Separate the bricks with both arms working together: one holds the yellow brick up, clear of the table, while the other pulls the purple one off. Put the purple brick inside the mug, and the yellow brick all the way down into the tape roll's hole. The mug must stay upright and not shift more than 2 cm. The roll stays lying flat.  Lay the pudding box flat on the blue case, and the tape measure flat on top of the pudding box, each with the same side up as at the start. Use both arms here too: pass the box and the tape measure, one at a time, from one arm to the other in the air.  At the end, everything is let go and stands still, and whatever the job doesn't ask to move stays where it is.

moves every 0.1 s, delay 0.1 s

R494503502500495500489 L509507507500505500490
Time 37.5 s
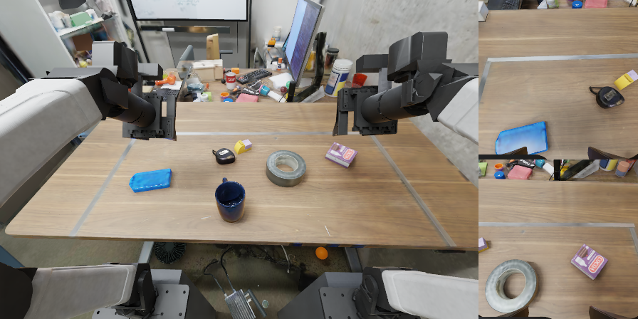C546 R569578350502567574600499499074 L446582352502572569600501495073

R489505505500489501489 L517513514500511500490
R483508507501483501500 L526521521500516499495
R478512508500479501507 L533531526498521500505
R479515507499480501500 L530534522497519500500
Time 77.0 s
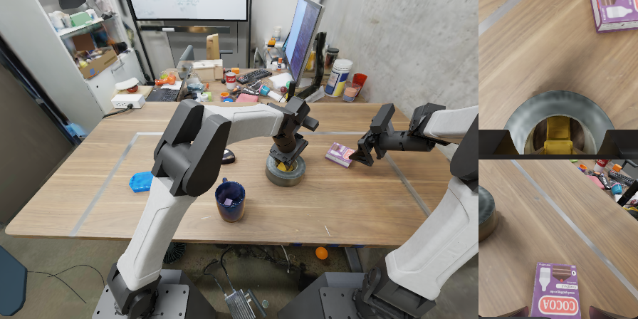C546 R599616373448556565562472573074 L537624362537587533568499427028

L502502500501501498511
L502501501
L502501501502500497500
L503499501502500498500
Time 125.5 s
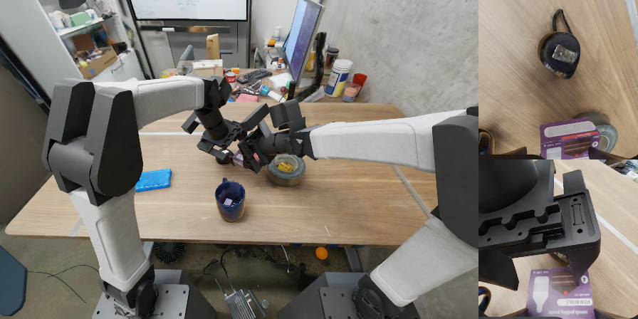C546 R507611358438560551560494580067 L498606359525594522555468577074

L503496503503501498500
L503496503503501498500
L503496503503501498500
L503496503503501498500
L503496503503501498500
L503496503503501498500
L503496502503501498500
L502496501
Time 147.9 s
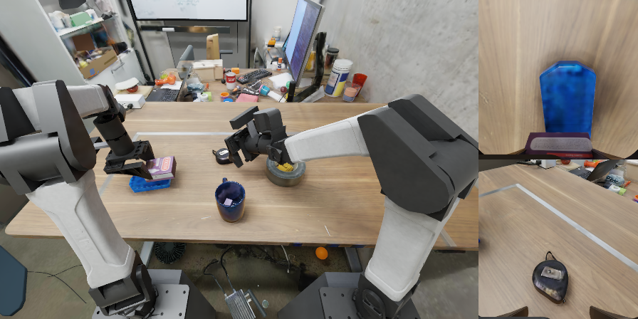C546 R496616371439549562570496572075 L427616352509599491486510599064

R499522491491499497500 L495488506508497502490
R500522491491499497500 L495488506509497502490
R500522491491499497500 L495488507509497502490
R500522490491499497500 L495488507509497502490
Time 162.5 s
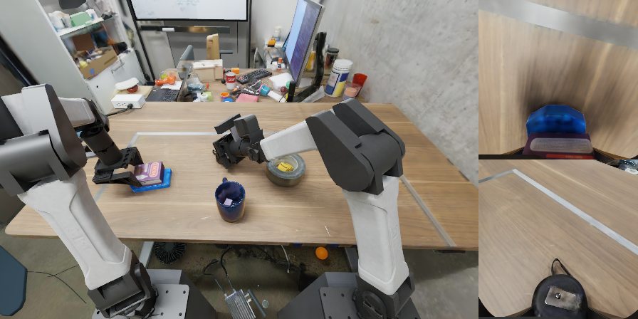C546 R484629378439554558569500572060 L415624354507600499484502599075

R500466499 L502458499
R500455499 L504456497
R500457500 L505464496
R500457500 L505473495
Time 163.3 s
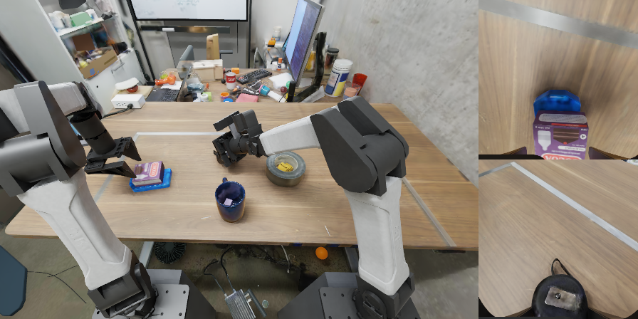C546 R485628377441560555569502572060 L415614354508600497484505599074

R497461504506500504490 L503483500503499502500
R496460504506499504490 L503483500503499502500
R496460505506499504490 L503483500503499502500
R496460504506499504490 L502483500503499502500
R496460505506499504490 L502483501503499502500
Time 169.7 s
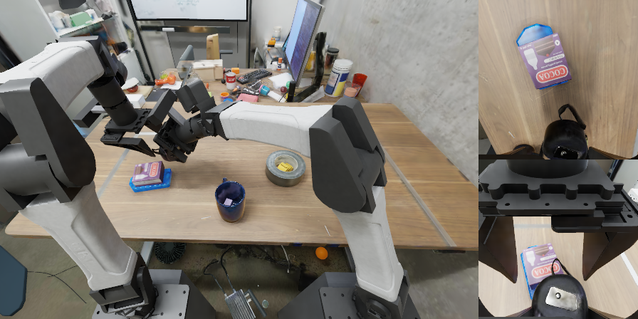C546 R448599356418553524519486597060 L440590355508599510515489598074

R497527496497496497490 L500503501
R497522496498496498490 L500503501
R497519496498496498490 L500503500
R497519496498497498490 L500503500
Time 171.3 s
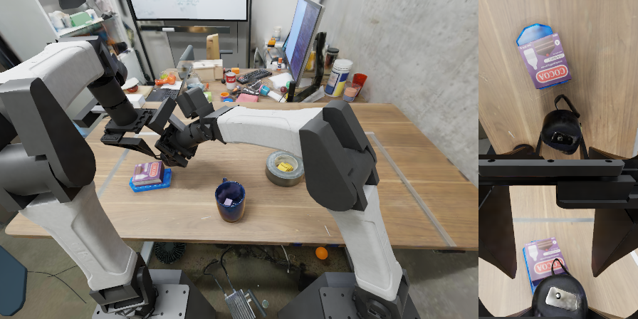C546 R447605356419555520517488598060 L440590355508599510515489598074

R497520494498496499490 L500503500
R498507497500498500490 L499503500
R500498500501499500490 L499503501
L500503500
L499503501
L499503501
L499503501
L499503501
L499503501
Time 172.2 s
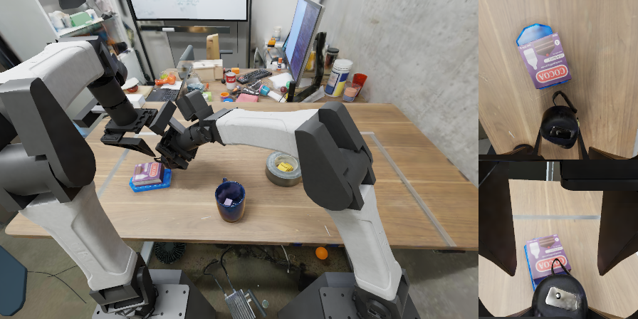C546 R447607355419556519516489598060 L440590355508599510515489598074

L499503501
L500503500
L500503500
L499502501
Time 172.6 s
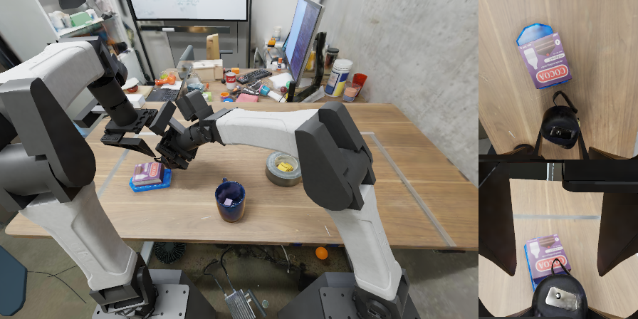C546 R447607355420556519515488598060 L440590354508599509516489598074

L499501502
L499500502
L499501502
L499500502
L499500502
L499500502
L499500502
L499500502
L499500502
L499501502
L499501502
hold
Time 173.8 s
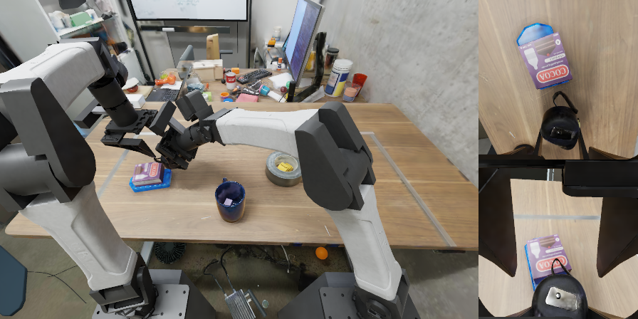C546 R447607355419556519515488598060 L440591354508599510516489598074

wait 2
L501503501
L502506501
L503509501
L503510501
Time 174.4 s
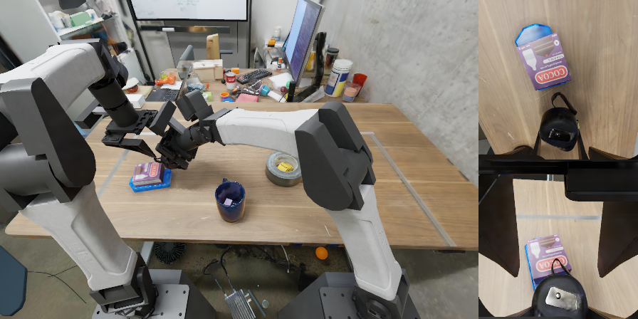C546 R447607355419556519515488598060 L440592355508599510516489598074

L504508502
L505507503
L505507503
L505507503501499501500
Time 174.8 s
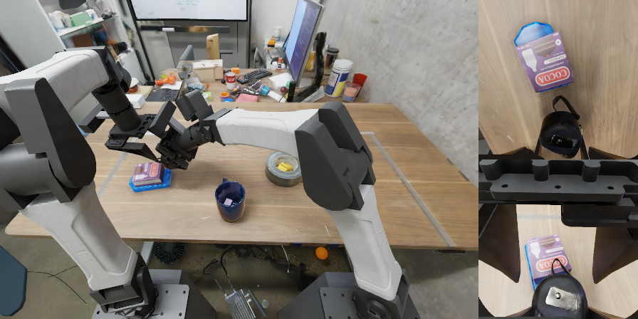C546 R447607355419556519515488598060 L440595355509599509516490598074

L505507503
L505507504
L504505504502498502500
L502505504502498502500
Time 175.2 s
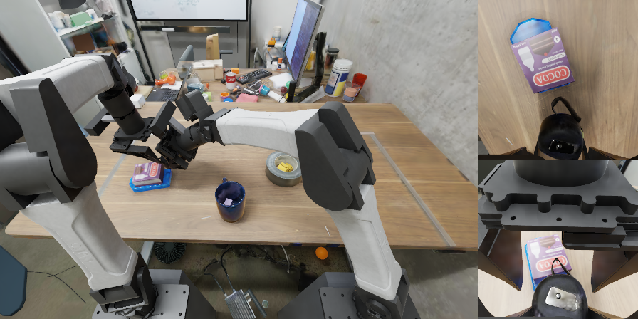C546 R447607355419556519515488598060 L442598355509599509517490598074

L502505503502498502500
L501505503501497502500
L501507503501497502500
L500507503501498502500
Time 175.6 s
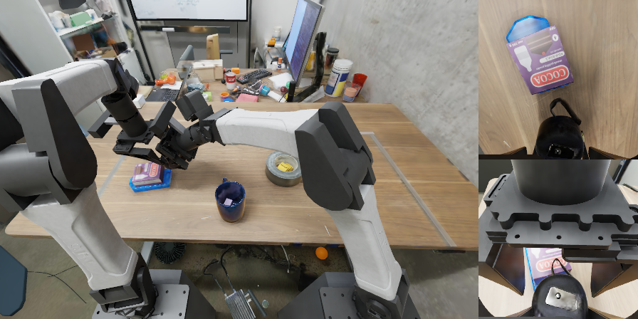C546 R447607355419556519515488598060 L443600355509599510517489598074

L500507503
L500507503
L500507503
L500509502
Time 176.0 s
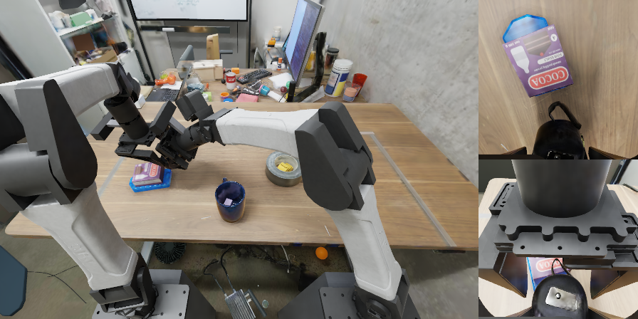C546 R447607355419556519515488598060 L443602356509599510517488598074

L500509503
L500509503
L500510503
L500510503500497501500
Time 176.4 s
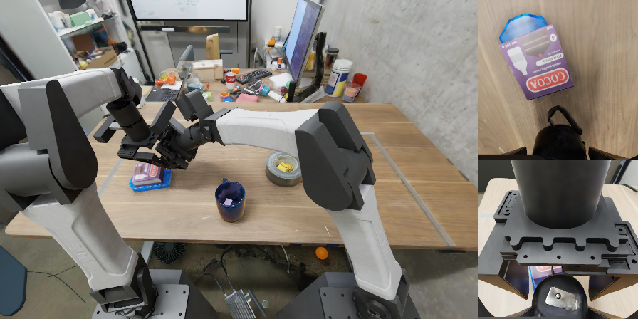C546 R447607355419556519515488598060 L443604356508599511517488598074

L500510503499497501500
L500510504500497501500
L500511504
L500511502
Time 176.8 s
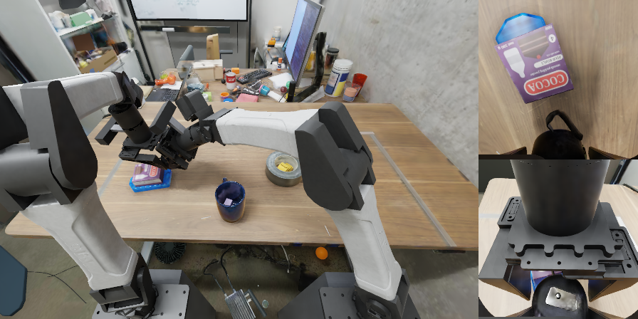C546 R447607355419556519515488598060 L443606356508599512517487598074

L500508502
L500506502
L500505501
L500505501498498501500
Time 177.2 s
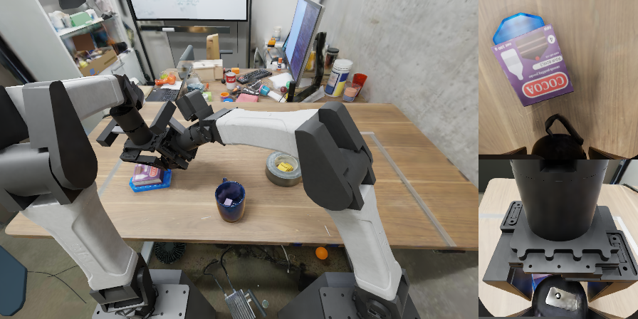C546 R447607355419556519515488598060 L443608357508599512517486598074

L500505500498498501500
L500505500498498501500
L501505500498498501500
L501505500498498501500
L500505500498498501500
L500505500498498501500
L500505500498498501500
L500505500498498501500
L500505500498498501500
L500505500498498501500
L500505500
L500504500
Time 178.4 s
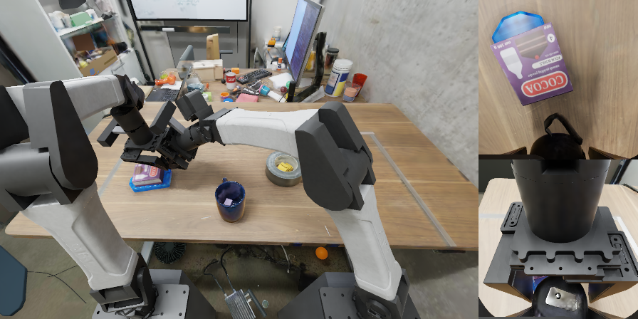C546 R447607355419556519515488598060 L443608357508599512516486598074

L499504499
L499504499
L499504499
L499504499
L499504499
L499504499
L499504499
L500504499
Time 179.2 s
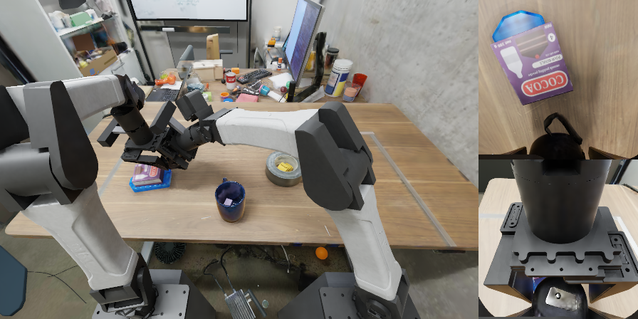C546 R447607355419556519515488598060 L443608357508599512515487598074

L500504499
L500504499498500500460
L500503499498500500460
L500503501499500500460
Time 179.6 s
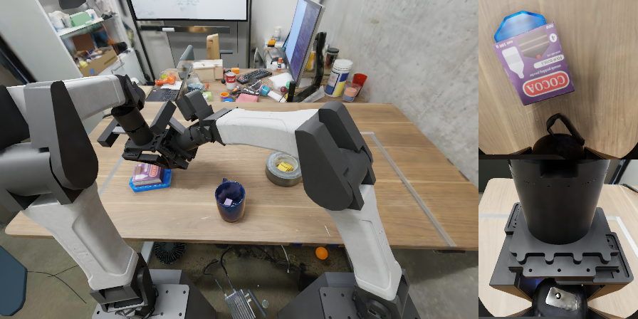C546 R447607355419556519515488598060 L443608357508599512515487598061

L500503501499500500460
L499503501499500500460
L499503501499500500460
L500503501
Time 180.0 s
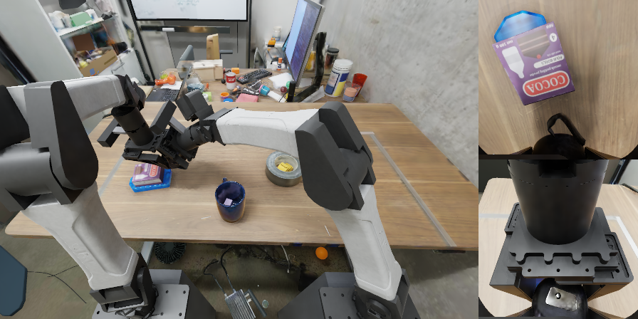C546 R447607356420556519515488598060 L443608357508599511516488598060

L500503501
L499503501
L499503501
L499503501
L499503501
L500503501
L499503501
L499502501
L499502501
L499502502
L499502502
L499502502
L499502502
L499501502
L499501502
R498498500 L498501502
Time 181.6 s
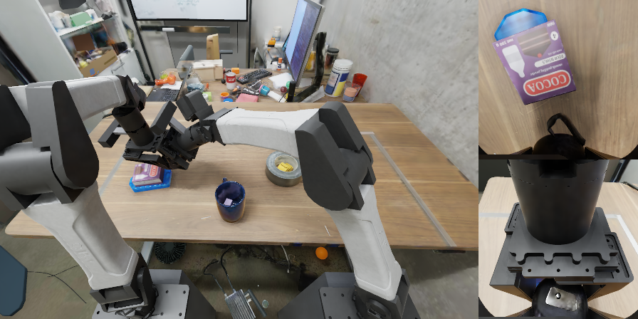C546 R448607355420557519515489598060 L444608356508599511516488598060

R498498500 L498501502
R498498500 L498500502
R498498500501500501515 L498500502
R498498500501500501515 L498500502
R498498500501500501514 L498501502
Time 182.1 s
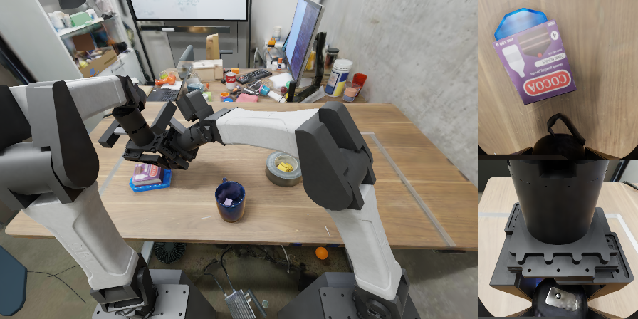C546 R447607355420557519515489598067 L444609356508599510516489598060

L499498503
R503501503 L500493503503500500490
R505502504 L501492503504500499490
R505502504 L501492503504500499490
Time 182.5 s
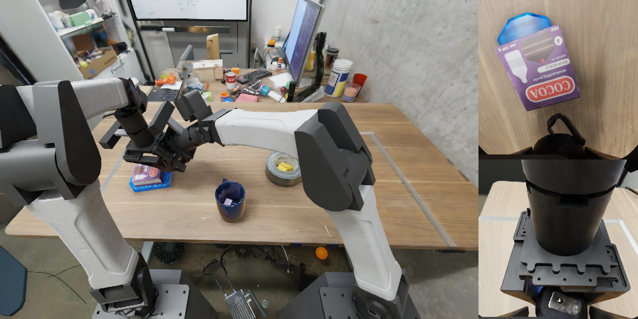C546 R446606354418555518514489598074 L443611356506600508516492598060

R505502503 L502492503503500499490
R505503503 L502492502503500499490
R505503503 L502492502503500499490
R512499502 L502492502503500498490
R519494500 L502492502503500498490
R527490498 L502492502503500498490
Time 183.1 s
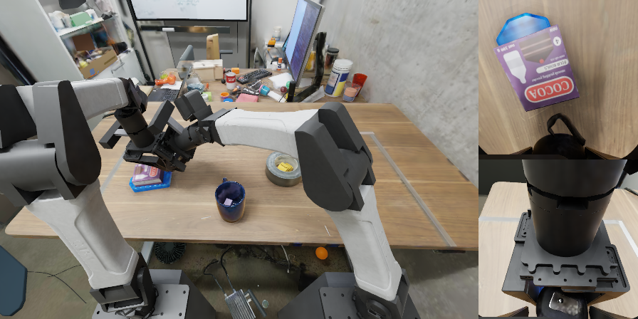C546 R446604354418554518514488598074 L443611356506600508516491598060

R533490495499502498500 L502492502503500499490
R538490497499502497500 L492487500501499499490
R540492498498502495500 L483482499499499500490
R538493498497502494500 L474482497497499500490
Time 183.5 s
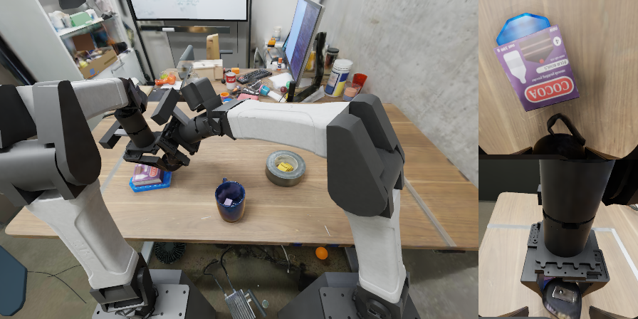C546 R451594352416550519514486598074 L442610356506600508515491598060

R535497495496501493500 L469485494495499500490
R532504493494501492500 L472490488493500500490
R528511493493501491500 L480493485492501500490
R524519495493501490500 L486492486493502499490
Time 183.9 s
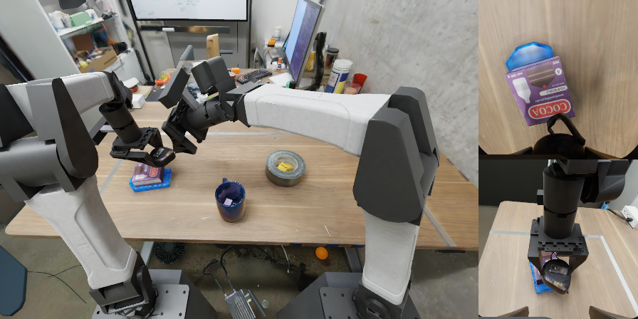C546 R457584352415547521515483598074 L433608358505600506511493599060

R520523497493502491500 L488490489494503499490
R516523498494502492500 L489489491495503499490
R515520500495502493500 L490490491496502499490
R514519500495502493500 L491491491496502499490
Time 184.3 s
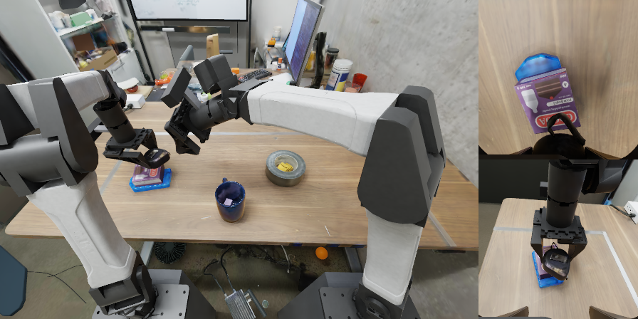C546 R459584351416550520514485598074 L428608357504600502511497599060

R514519500495502493500 L491491491496502499490
R514519500496502493500 L491490492496502499490
R514518501496502494500 L493490492497502499490
R514518501496502494500 L496490492498502499490
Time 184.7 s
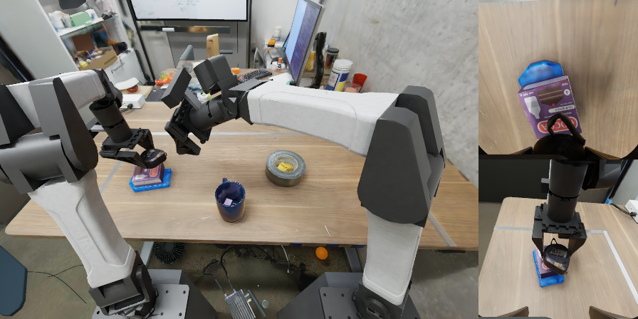C546 R459585351416550519514486598074 L426608357504600500511499599060

R514518501496502494500 L499491491498502499490
R514518501496502494500 L500491492498502499490
R514518501496502494500 L500491492
R514518501496502494500 L500491492
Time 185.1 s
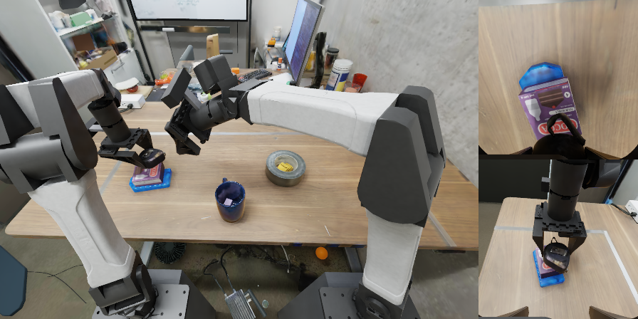C546 R459585351416551519514486598074 L425608357504600500511500599060

R512517501496502494500 L500491493
R509516499497502495500 L500491493
R506513498497501496500 L500491493
R504511498498501497500 L500491493
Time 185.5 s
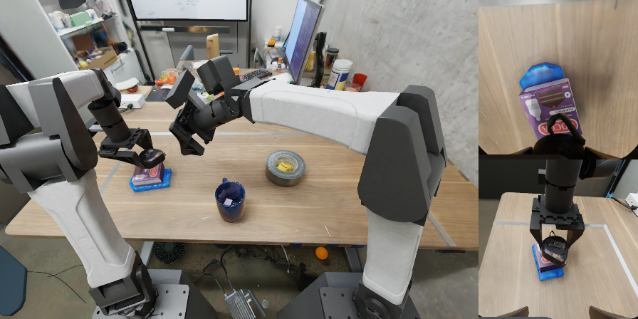C546 R462587351417553519515487598074 L425608357504600500511500599060

R503508499 L500491493
R502508499 L500492494
R502508499 L500493496
R502508499 L500495497
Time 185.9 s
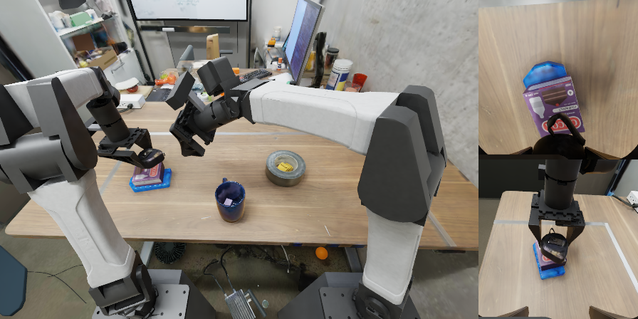C546 R462587351418554519514488598074 L425607356505600498512501599060

R502508499 L500497499
R502508500 L500497500
R502506500 L500497501
R501504500 L500497501
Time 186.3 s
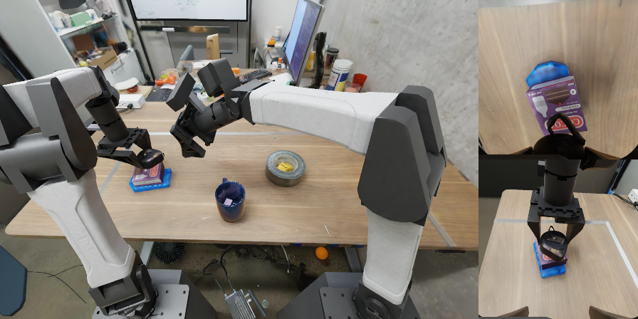C546 R462588351418554518514488598074 L425607355505600497512502599060

R501503501 L500498501
R501503501 L500498501
R501504501 L500498501
R501503501 L500498501
R501503501 L500498501
R501503501 L500498501
R501503501 L500498501
R501503501 L500498501
R501503501 L492503502
R501503501 L485508503
R501503501 L480513503
R500503501 L480517504
R500502501 L483519507
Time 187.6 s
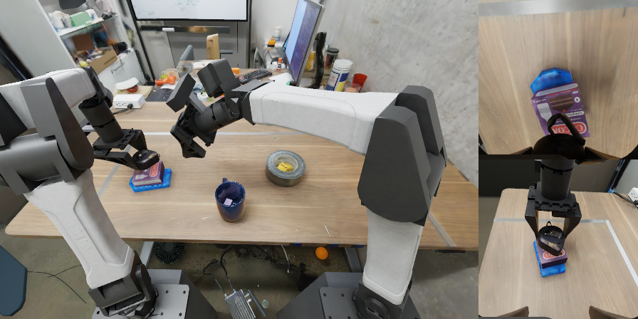C546 R463588351419555519515489598074 L421607354505600497511503599060

L488520509
L492519509
L495518509
L496519507
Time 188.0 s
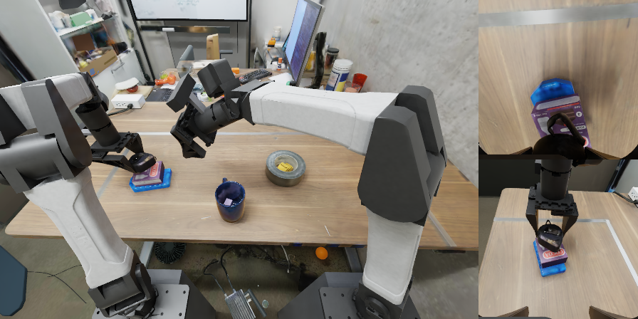C546 R463589351419555519515489598074 L418610354506600497511503599060

L497520505
L499522503
L499524502
L499522502
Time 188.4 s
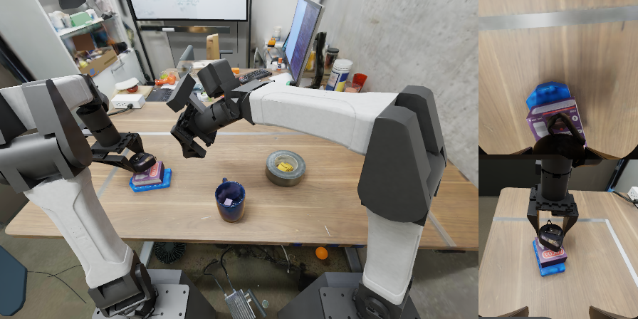C546 R463589351419555519515488598074 L418611355505600498512501599060

L499519502
L499516502
L499515502
L500513501
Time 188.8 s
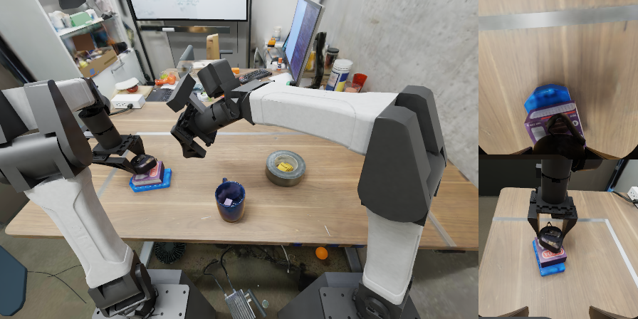C546 R463589351419555519515488598074 L417614355505600498512501599060

L500511501
L500509500
L500509500
L500509500
